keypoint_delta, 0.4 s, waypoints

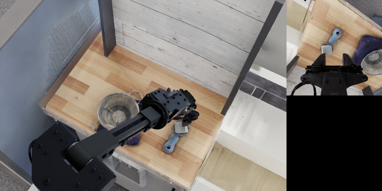R 66 752 299, 2 99 16, -100 2 -1, 38. Camera 819, 0 90 43, 100 0 0

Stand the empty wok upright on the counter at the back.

R477505537405507466426471479
